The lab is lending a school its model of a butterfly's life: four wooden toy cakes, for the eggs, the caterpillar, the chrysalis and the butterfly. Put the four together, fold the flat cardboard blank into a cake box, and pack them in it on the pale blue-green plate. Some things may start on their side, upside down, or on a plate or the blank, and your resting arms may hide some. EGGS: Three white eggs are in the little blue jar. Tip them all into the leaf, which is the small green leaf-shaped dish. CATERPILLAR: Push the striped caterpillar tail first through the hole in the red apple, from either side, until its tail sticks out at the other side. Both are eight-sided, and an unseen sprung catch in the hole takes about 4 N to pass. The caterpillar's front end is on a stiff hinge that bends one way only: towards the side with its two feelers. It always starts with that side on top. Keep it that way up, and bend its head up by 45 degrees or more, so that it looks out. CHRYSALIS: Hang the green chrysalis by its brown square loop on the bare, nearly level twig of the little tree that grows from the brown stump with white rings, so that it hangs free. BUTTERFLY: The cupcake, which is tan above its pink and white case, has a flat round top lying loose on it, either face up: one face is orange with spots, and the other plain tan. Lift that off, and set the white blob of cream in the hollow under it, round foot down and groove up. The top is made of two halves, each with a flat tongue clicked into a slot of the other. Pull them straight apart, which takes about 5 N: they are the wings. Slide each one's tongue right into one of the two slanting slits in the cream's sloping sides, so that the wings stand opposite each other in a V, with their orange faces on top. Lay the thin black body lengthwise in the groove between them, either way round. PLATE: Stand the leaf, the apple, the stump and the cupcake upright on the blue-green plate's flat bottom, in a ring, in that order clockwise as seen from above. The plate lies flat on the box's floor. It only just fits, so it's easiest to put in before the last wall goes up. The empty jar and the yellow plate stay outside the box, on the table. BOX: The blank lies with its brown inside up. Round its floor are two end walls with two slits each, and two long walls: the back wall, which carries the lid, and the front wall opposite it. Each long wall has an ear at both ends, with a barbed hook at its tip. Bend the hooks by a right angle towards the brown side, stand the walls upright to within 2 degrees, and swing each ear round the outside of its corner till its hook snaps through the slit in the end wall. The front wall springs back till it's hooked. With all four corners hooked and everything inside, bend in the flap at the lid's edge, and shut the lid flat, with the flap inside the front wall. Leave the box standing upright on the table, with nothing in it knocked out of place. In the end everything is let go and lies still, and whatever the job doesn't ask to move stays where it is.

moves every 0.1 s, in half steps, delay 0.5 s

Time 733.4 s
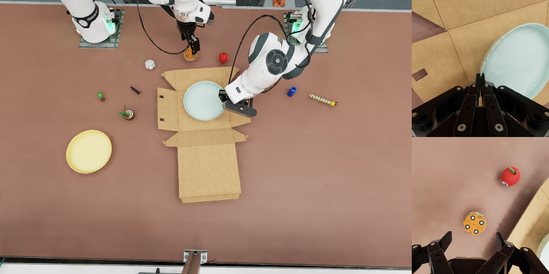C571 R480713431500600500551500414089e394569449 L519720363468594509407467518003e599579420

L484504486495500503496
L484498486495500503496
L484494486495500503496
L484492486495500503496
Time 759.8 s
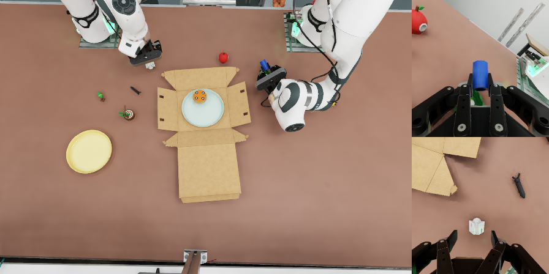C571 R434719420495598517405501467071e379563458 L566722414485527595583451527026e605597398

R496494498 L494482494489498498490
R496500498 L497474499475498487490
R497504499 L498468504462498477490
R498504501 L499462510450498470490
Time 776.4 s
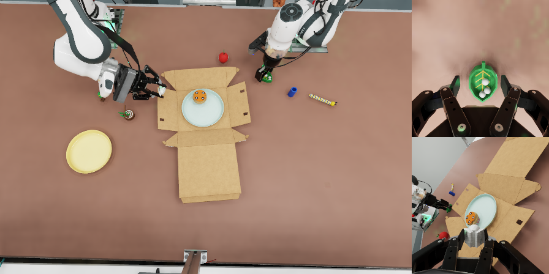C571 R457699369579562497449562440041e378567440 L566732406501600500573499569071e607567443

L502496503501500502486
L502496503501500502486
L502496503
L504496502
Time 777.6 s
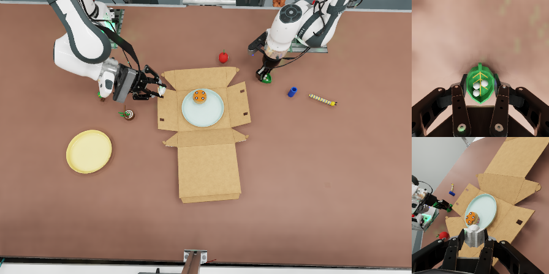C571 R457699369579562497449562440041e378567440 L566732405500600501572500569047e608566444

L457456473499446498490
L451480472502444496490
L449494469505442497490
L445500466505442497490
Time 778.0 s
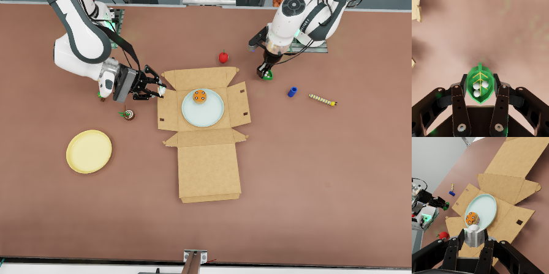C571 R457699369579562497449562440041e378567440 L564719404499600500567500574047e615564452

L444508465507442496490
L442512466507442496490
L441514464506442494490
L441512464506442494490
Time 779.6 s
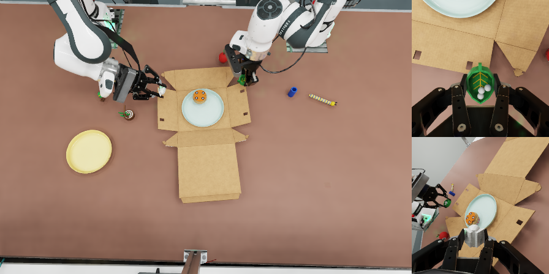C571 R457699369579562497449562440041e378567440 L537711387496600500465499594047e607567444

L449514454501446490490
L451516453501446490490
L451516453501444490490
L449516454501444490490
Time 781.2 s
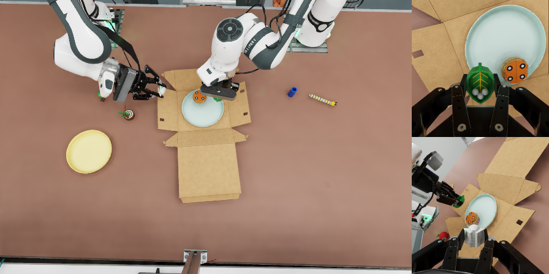C571 R457699369579562497449562440041e378567440 L510711368497600500401497515047e590579430

L487534487498488494490
L487532487498488494490
L487528487498490494490
L487524487500490496490
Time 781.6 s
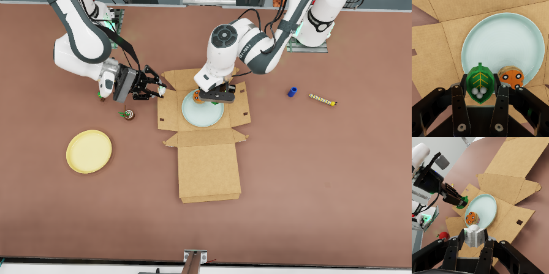C571 R457699369579562497449562440041e378567440 L509714368498600501400498510047e587581428

L490520488498492497490
L490518488497492495490
L492516488497492495490
L492516488497492495490
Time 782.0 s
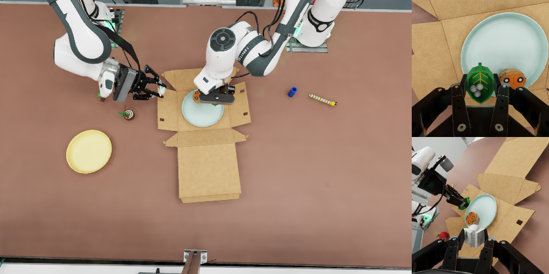C571 R457699369579562497449562440041e378567440 L508717367498600501400498507047e586582427

L492516491498494497490
L495512492
L498508494
L501502494
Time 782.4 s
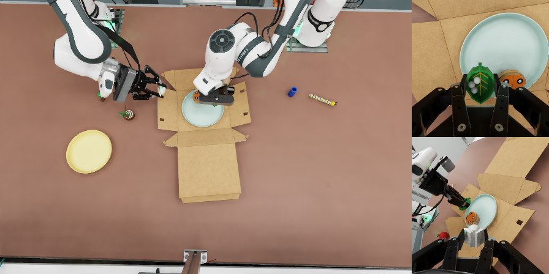C571 R457699369579562497449562440041e378567440 L508717367498600501400498506047e585583427

L503496498
L504494500
L506494501
L507496503
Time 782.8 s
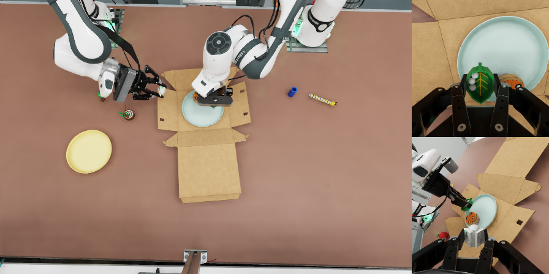C571 R457699369579562497449562440041e378567440 L506719366499600500400499503047e583584427

L507496503
L507496503
L507496503
L507496503
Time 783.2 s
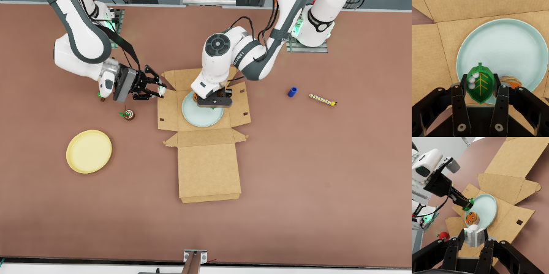C571 R457699369579562497449562440041e378567440 L506719365499600500400499503047e583585426

L505496504
L505496504
L505496504
L504496502
L504496502
L504498502
L504500502
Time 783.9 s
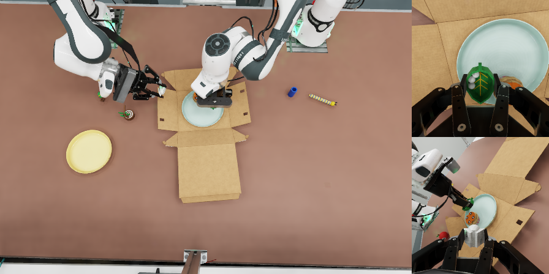C571 R457699369579562497449562440041e378567440 L506719365500600500400500503047e583585427

L504500502
hold
hold
hold
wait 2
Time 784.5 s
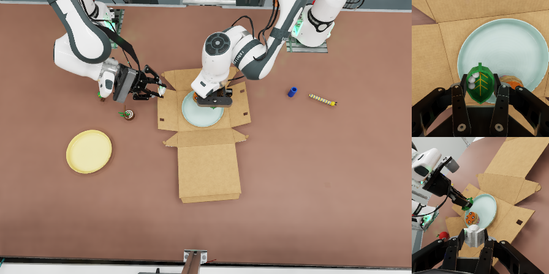C571 R457699369579562497449562440041e378567440 L507719366500600500400500503047e583584427

hold
L496518498
L497534495
L496550493
L492564488497502502490
L488570489
L485570488
L486552490
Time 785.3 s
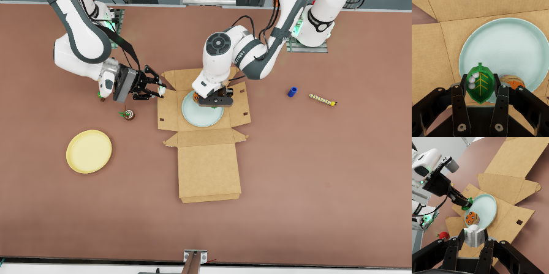C571 R457699369579562497449562440041e378567440 L508720366501600501400501503047e583585426

L485536488
L484522489
L482514487
L482514487
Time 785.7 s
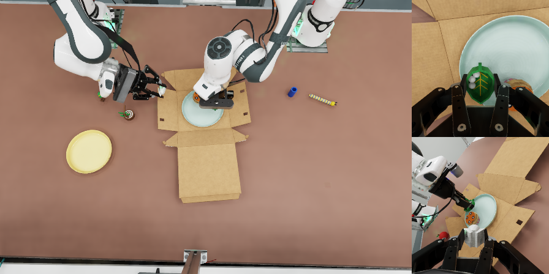C571 R457699369579562497449562440041e378567440 L509727366501600500400501503047e581587425

L482514487
L485514488498500501514
L486514490500500500507
L490512492500500500507
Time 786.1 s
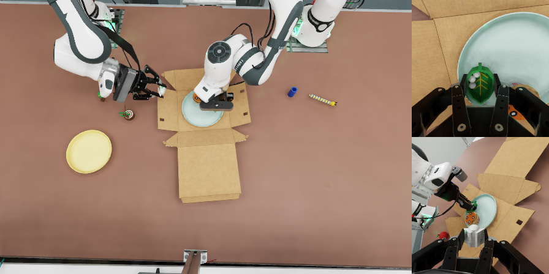C571 R457699369579562497449562440041e378567440 L509728366500600500400500504047e580588424

L492506495
hold
hold
L501496502
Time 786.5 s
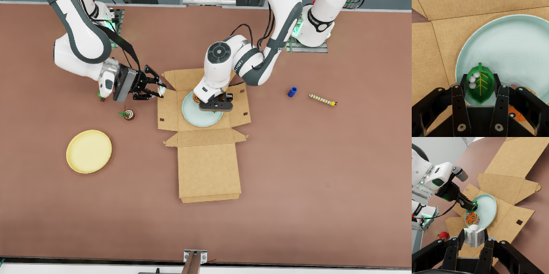C571 R457699369579562497449562440041e378567440 L507730365500600499400500504055e580589424

L502496503
L504496502
L504496502
L504496502
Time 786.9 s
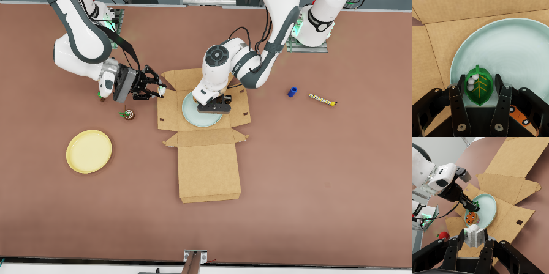C571 R457699369579562497449562440041e378567440 L506731364500600499400500504053e579590423

L504496502
L504468502
L504442502
L500422507500512500500
L500410512502522499500
L499424517501538497500
L499444520502548496500
L497466521502552496505
L497482518503554498505
L495488515503554498506
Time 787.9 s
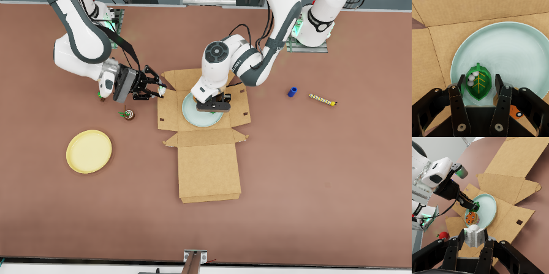C571 R457699369579562497449562440041e378567440 L505722364499600498400499509053e581587425

L496490512503556498500
L495488510503556498500
L493490512503556498500
L492490510502556499500
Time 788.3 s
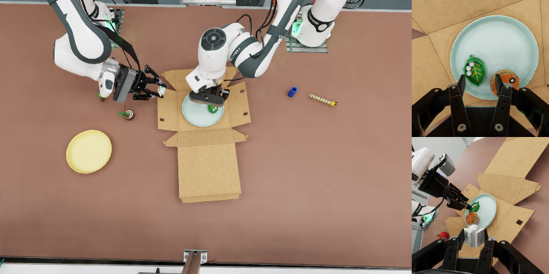C571 R457699369579562497449562440041e378567440 L503717367499600498404500529058e583584427

L492492510502556499500
L492494510503556498506
L489496509503554498506
L488496508503554498507
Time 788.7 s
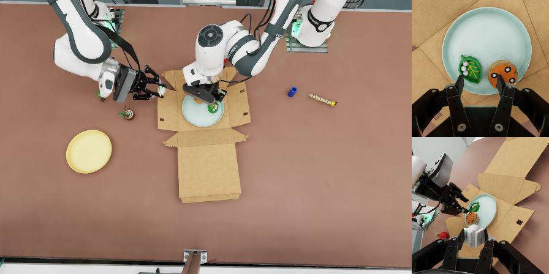C571 R457699369579562497449562440041e378567440 L501716369499600499416500554059e583584427

L488498508502556499500
L487500506503556498500
L485502507503556498500
L485504507503556498500
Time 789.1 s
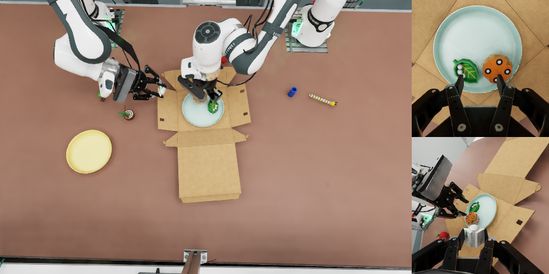C571 R457699369579562497449562440041e378567440 L499715371499600499433500574065e584584426

L483506506503556498500
L488506503503540498500
L487506501503538498506
L487506501503542498506
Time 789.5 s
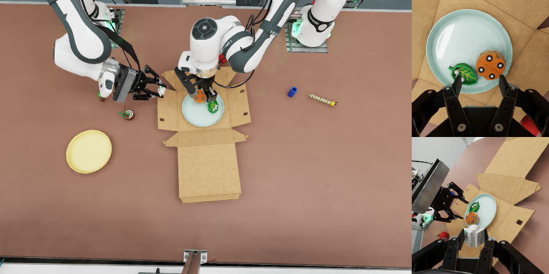C571 R457699369579562497449562440041e378567440 L497714373499600499455501589066e584584426

L490506499503536498506
L488506500503538498500
L488506503503542498500
L489506502503536498500
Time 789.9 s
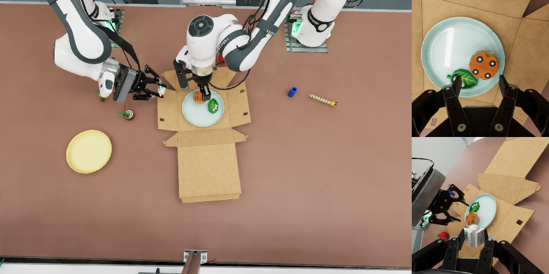C571 R457699369579562497449562440041e378567440 L495714375500600499476501597066e584585425

L492506498504524500500
L495506496503514501500
L498504494503508501500
L498504494502506499500
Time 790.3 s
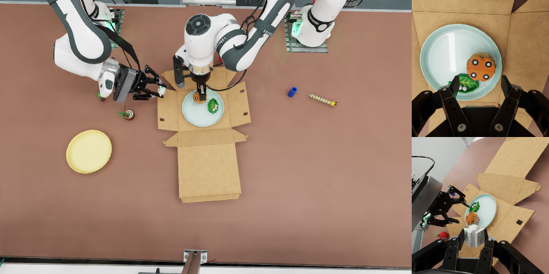C571 R457699369579562497449562440041e378567440 L493714376500600499494501600072e584585424

L497504495502506499500
L497504495
L498504497
hold
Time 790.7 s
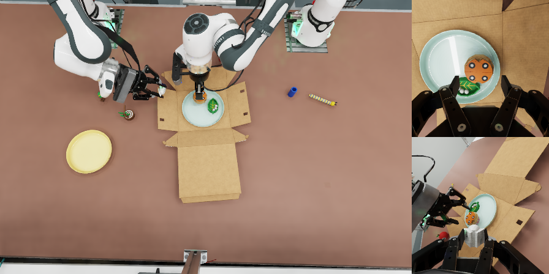C571 R457699369579562497449562440041e378567440 L492714376500600499502501600072e584586424

hold
hold
hold
hold
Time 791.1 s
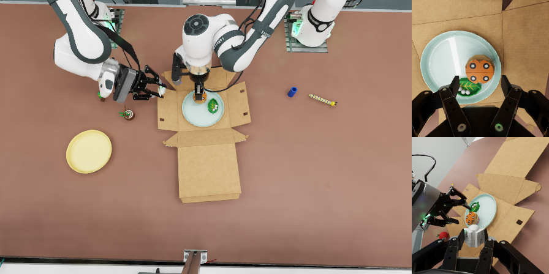C571 R457699369579562497449562440041e378567440 L492715376500600499505501600072e584586423

hold
hold
L503514501
L503528501
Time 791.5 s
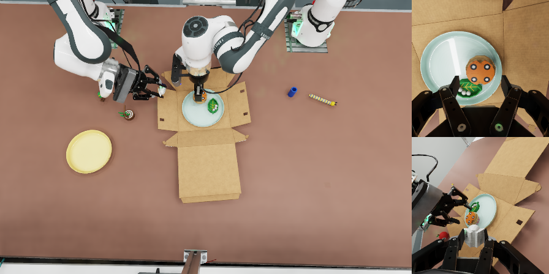C571 R457699369579562497449562440041e378567440 L492715376500600500505500600072e583587422

L503540501
L502546499
L498544497
L494540494
L493526493
L491516494498496504500
L490506492498496504500
L490502492496496505500
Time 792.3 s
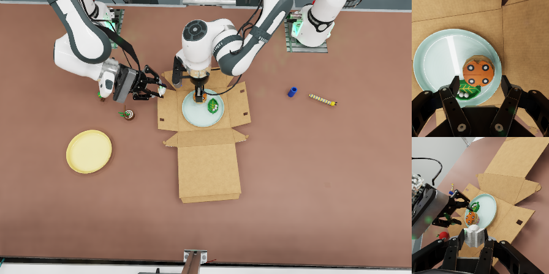C571 R457699369579562497449562440041e378567440 L493720377502600501506499600072e582589421

L493502493498496504500
L494504494498496504500
L495504496498496504468
L494504499499496503468
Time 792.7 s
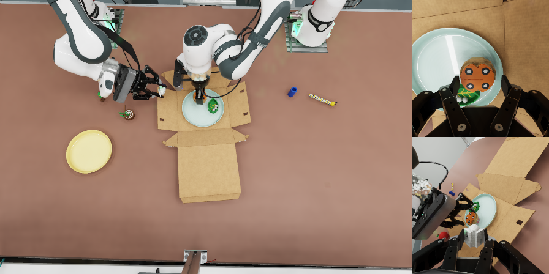C571 R457699369579562497449562440041e378567440 L493723377502600501506498600072e581590420

L498504504498498501469
L500502504500498500485
L500504504500498500486
L500504504500498500486
